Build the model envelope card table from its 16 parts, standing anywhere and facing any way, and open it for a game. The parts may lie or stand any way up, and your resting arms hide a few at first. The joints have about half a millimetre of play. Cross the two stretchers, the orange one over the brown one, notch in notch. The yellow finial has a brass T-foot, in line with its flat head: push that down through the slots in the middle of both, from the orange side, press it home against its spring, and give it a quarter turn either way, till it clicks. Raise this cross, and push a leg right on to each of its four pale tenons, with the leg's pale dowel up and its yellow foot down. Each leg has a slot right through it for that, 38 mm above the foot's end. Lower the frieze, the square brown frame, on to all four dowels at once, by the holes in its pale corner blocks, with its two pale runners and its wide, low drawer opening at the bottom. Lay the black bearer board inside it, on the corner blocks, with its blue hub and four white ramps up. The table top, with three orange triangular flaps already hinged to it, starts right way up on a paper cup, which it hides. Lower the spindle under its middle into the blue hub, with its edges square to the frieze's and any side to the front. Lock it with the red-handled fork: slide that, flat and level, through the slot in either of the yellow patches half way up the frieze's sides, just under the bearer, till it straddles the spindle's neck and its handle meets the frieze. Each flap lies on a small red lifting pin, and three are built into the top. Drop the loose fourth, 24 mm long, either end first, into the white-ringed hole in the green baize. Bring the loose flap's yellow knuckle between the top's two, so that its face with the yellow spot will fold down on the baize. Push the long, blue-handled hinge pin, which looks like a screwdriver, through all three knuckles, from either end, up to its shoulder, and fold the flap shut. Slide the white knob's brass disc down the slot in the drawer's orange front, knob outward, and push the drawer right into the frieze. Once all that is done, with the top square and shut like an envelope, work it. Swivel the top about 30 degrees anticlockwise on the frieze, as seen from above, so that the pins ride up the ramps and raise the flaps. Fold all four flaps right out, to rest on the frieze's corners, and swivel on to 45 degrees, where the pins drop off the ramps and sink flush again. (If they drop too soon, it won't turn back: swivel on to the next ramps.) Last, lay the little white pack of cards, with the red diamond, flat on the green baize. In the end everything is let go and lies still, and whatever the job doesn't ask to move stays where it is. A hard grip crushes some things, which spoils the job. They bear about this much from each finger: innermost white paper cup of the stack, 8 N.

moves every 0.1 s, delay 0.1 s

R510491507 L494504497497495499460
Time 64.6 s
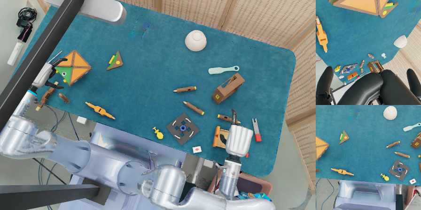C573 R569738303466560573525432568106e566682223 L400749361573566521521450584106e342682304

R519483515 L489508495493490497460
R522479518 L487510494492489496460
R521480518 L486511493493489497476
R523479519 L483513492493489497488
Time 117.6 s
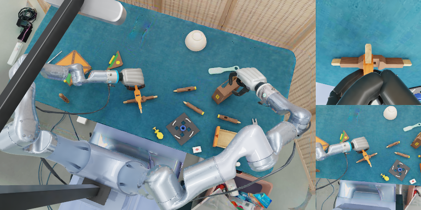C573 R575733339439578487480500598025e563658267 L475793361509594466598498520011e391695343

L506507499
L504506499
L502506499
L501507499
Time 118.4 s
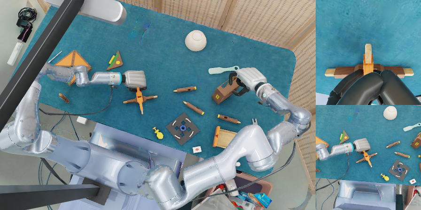C573 R575733339439578487480500598025e563658267 L476799361507594467598499518011e395699343

hold
hold
L502499498
L502499498
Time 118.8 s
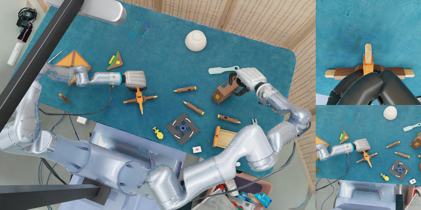C573 R575733339439578487480500598025e563658267 L476799361507594467598499518011e395699343

L501500499
hold
hold
hold
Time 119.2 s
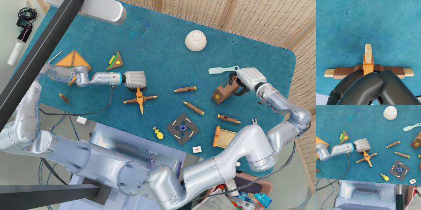C573 R575733339439578487480500598025e563658267 L477799361508594467598498518011e396699343

hold
L501503500500500502493
L501506500499499504493
L501504500499499503493
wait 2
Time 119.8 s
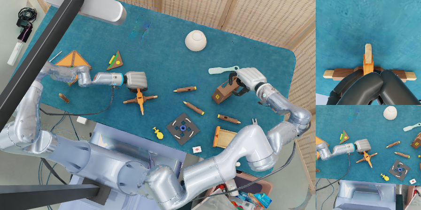C573 R575733339439578487480500598025e563658267 L477800360504594466598502518011e397699343

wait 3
L500500501500500501493
L500501501
hold
L499504501
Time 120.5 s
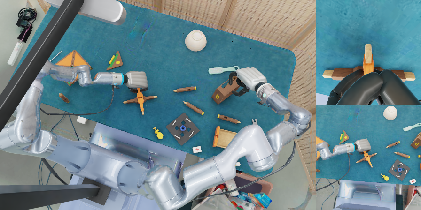C573 R575733339439578487480500598025e563658267 L477800361504594466598503519011e398699343

L499506499
L499507499
L500507499
L500508500
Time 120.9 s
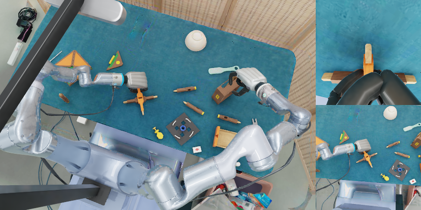C573 R575733339439578487480500598025e563658267 L477803361504594466598503519011e398700343

L500506499
L499504499
L498503499
L498503499
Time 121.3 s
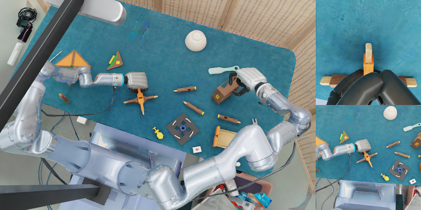C573 R575733339439578487480500598025e563658267 L477803361505594466598502519011e399701342

L498503499
L498502499
L498502499
L498502499
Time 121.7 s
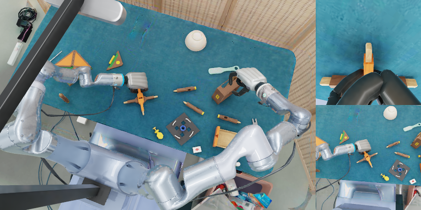C573 R575733339439578487480500598025e563658267 L477803361504594466598502519011e399701342

L498502500
L498502500
L498501500
hold
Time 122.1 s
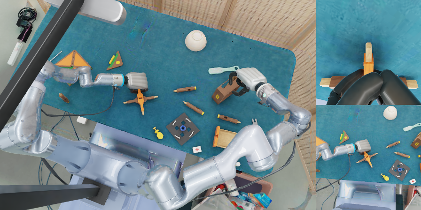C573 R575733339439578487480500598025e563658267 L477804361504594466598503518011e399701342

hold
hold
hold
hold
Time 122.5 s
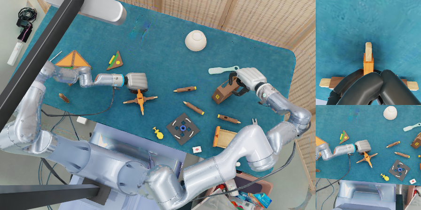C573 R575733339439578487480500598025e563658267 L477804361503594466598503518011e399701342

hold
hold
hold
hold
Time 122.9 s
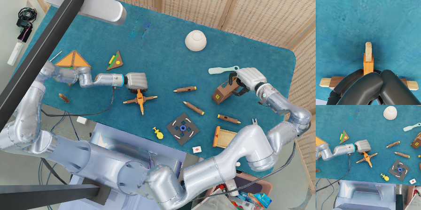C573 R575733339439578487480500598025e563658267 L477804361503594466598503518011e399701342

hold
L501498500501500501493
L501495500503500502493
L500494499505499504493
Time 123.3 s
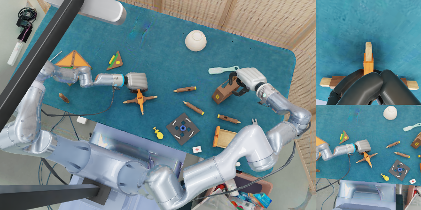C573 R575733339439578487480500598025e563658267 L476803361501595469598504518011e397702342

L501494499506499505493
L501496497501498502493
L501498496497498499493
L503497500
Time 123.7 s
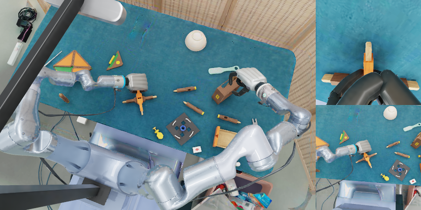C573 R575733339439578487480500598025e563658267 L476803360497596472598508520011e392704340

L504497502
L504497501
L504497500
L504497500
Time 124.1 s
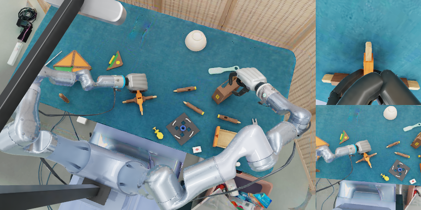C573 R575733339439578487480500598025e563658267 L476802361497597474598508518011e392704341

L502499499
hold
hold
hold
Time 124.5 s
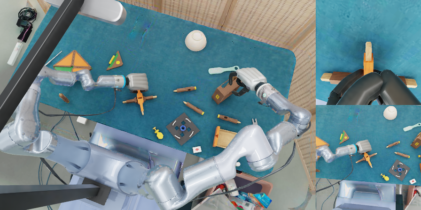C573 R575733339439578487480500598025e563658267 L477802361498596474598507519011e392704340

hold
L499500500501500499493
L497501500502501497493
L498500500
L498501502
L499500502
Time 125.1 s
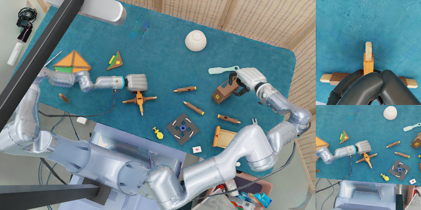C573 R575733339439578487480500598025e563658267 L476802360500597475598504518011e392704340

hold
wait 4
L500501500
L500502500
L500504500
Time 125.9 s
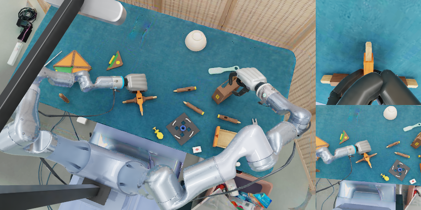C573 R575733339439578487480500598025e563658267 L476803361500597475598504518011e392704340

L500504500
L500504500
L500504500
L501502500
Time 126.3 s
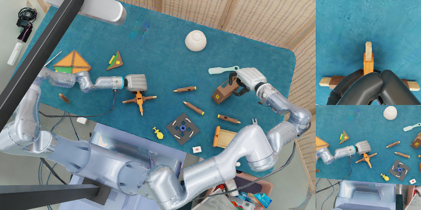C573 R575733339439578487480500598025e563658267 L476804361500597475598504518011e392705340

hold
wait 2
L501502500
L500504500
L500504500
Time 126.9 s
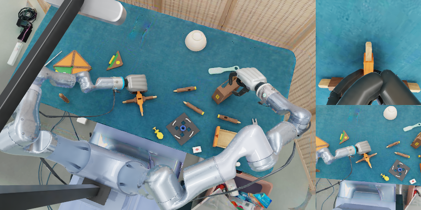C573 R575733339439578487480500598025e563658267 L476805361500597475598504518011e393705340

L500503500
hold
hold
hold
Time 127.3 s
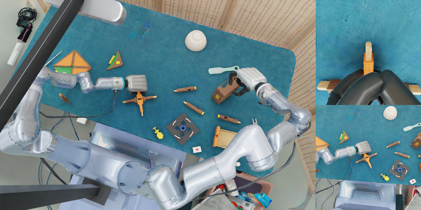C573 R575733339439578487480500598025e563658267 L476806361500597475598504518011e394706340

hold
L500501500500500500522
L500501500500500500522
L499500500500500500514
L500499500
hold
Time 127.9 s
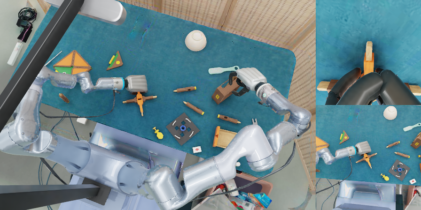C573 R575733339439578487480500598025e563658267 L476806361500597476598504518023e394706340

hold
hold
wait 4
R493501506502492499516 L500489502
R487503512504485497516 L500478503
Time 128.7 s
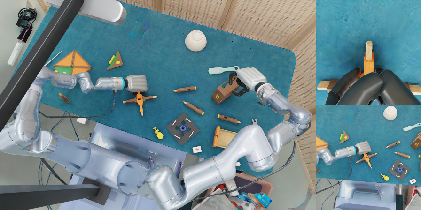C573 R575733340440579486476500597031e563659268 L476804360500597476598504517023e392704340

R479505510505483497510 L492472508
R476506505505484497500 L482472510
R481504502503488498500 L482480511
R483504501503490499500 L480483511
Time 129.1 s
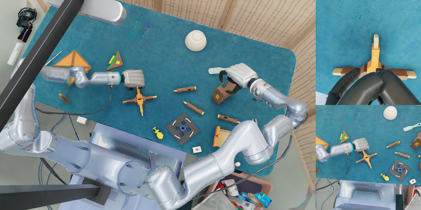C573 R567736342447582478456496590038e563665272 L471794364501597475598504519023e387696342

R483505500504489498500 L475482510
R479506498503488498500 L471478513
R486503499501493499500 L482487508
R486503499502492500500 L483487508
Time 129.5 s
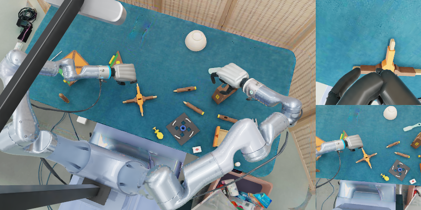C573 R561737342453585475444494583038e562667273 L462787368501597475598504519023e383685343

R484506498503489498500 L478482507
R480508497503488498500 L471478513
R481507498503488498500 L472478511
R480508497503488499500 L472477511
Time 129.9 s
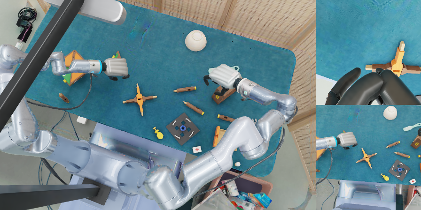C573 R555740341460587472432492573038e561668275 L452779371501597475598504519023e381676343

R481508497504488498500 L473477511
R488504498502493499500 L483486507
R488504497502493500500 L483486507
R485507496503489498500 L478481507
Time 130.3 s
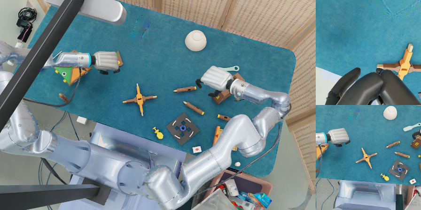C573 R550743340466589471423491563038e561670277 L444772374501597474598504518023e378667341

R482509495503487498500 L472477511
R482509496503488498500 L472476510
R483510495503488498500 L473476510
R482510495503488498500 L472476510
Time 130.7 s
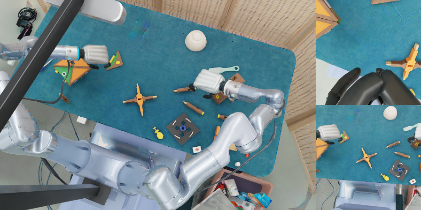C573 R543746338474592470413492548038e559672280 L433763378501597475598504519023e376660338

R483510495503488498500 L473476509
R483511494503488498500 L472476509
R483512494503488498500 L472477509
R483512494503488498500 L472477509
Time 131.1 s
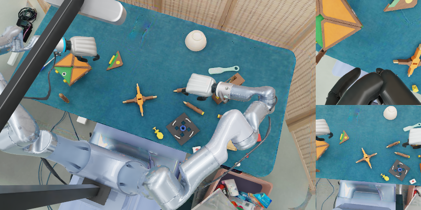C573 R537751337483594471406493533038e558674283 L423753382501597475598504519023e374655335

R484512493503487498500 L472477508
R484513493502487498500 L472476508
R485514494503488498500 L472477507
R485514494503488498500 L472477508
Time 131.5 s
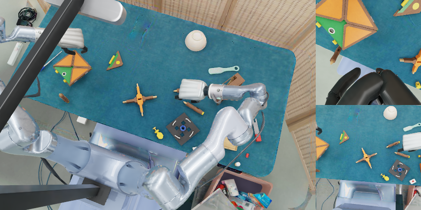C573 R530756335491596474401495515038e555677286 L412743386501597475598503518023e372653333

R485514493502488498500 L472478507
R482518492504485497500 L484488503
R480522491505483496500 L494498499
R476525487504483496500 L499501498
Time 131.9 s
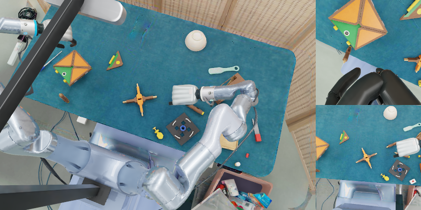C573 R524763332500598479400499494038e552679289 L405737388501597476598504518023e371653333

R475525486504482496500
R484515490501489498500
R484514489501491498500
R481518486504487497500
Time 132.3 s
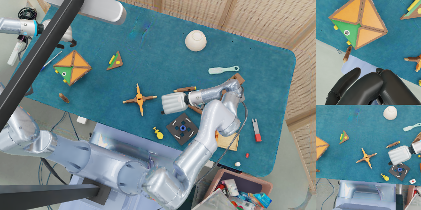C573 R516770328507599485403504476038e549680293 L405737387501597476598504518023e371653333

R482515485502489498500
R482516485502490498500
R480521483504487497500
R482518483502488497500e485498511
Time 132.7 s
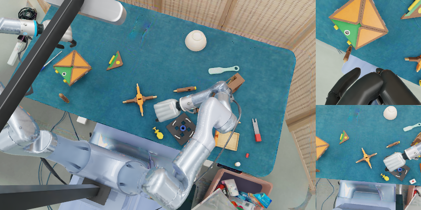C573 R508777322513599492409509460038e546679295 L405737387501597475598504518023e371653333

R483519483502489498500e484500512
R485521482503489497500
R486520480502490497500
R490513488501493498500
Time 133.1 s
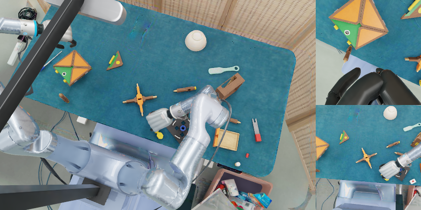C573 R502785315517599498416514447038e541680298 L405737387501597475598504518023e371653333

R494512491501495499500
R496512493501496499500
R497512493500497499500e491506505
R497510494500497499500e490505505
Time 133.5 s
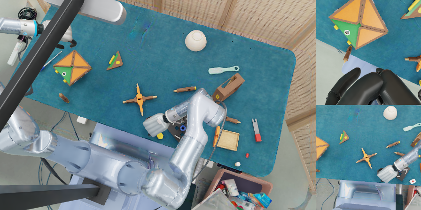C573 R499789312518598501420515442038e539682300 L405737387501597475598504518023e371653333

R498508495
R499507496501498499500
R498507496
R498507495500498500500
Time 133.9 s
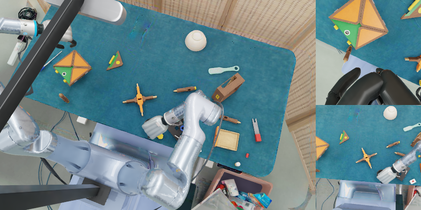C573 R498792311519598502421517440038e537683301 L405737387501597475598504518023e371653333

R499507496500498500500
R500504498
R501502499
hold
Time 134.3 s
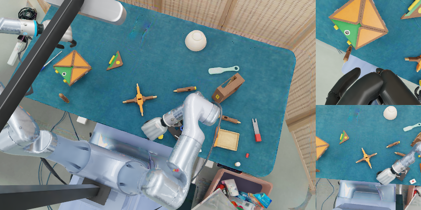C573 R498793310519598502422516439038e537685301 L405737387501597475598504518023e371653333

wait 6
R501507500
R502512500
R501513499
R500508500
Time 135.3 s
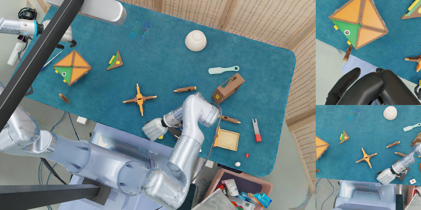C573 R499797310519598503422517439038e536688301 L405737387501597475598504518023e371653333

R500506500
R501506500
R501507500
R500506500e494506502
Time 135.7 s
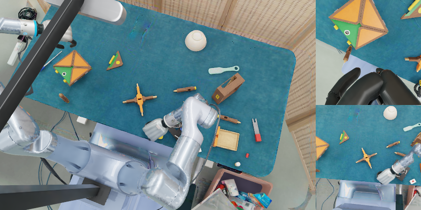C573 R499800311519598503422517439038e536691300 L405737387501597475598504518023e371653333

R500506499e494506502
R501506499
R500504500
hold
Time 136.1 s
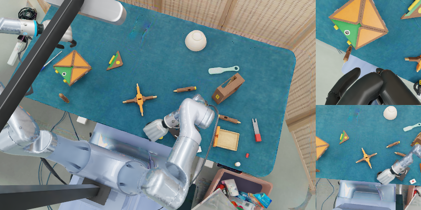C573 R500802310519598503423517439038e534694300 L405737387501597475598504518023e371653333

hold
hold
hold
R500499500500500500460
R500500500500500500460
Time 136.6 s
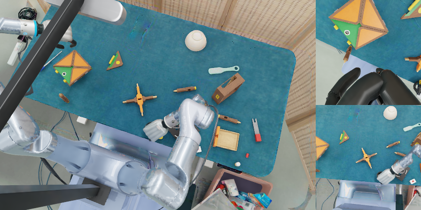C573 R499802310519598503423517439020e534694300 L405737387501597475598504518023e371653333

R500500500500500500484
R500500501500500500483
R500500500500500500483
hold
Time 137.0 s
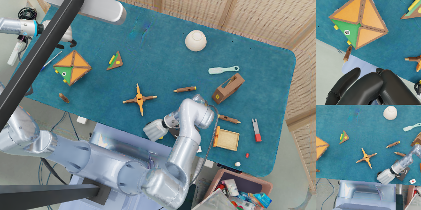C573 R499802310519598503422517439020e534694300 L405737387501597475598504518023e371653333

hold
hold
hold
R500488501 L500500500500500500522
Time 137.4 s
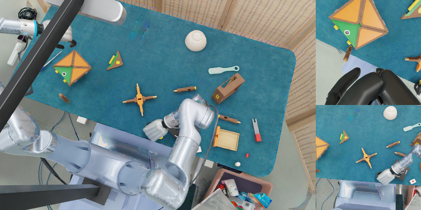C573 R499802310519598502423517439020e534692301 L405737387501597475598504518023e371653333

R500476500 L500500500500500500522
R500466504499504499490 L500500500500500500513
R498462506497509499490 L500500500500500500505
R498472506498508500490
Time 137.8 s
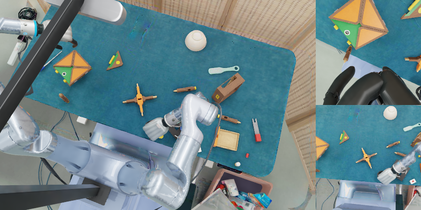C573 R499791311520598498419516444020e536683301 L405737387501597475598504518042e371652332

R499477507498511499490 L510499491505505498500
R500475508496516498490 L520498481511510495500
R499473511495517498490 L526496475511510493500
R499477510495516498490 L525495476510508493500
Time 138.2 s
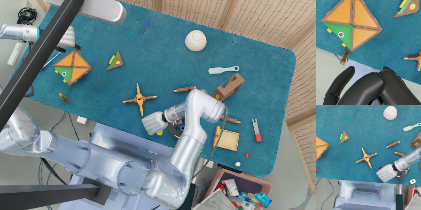C573 R499782313521597488410515460020e537672300 L412737381503599487600497506042e370650330

R500485507497511499490 L519496483507506495500
R501486506498511499490 L518496482507506495500
R501485507496513498490 L522496479509507494500
R500486508497511498490 L521497479507506495500
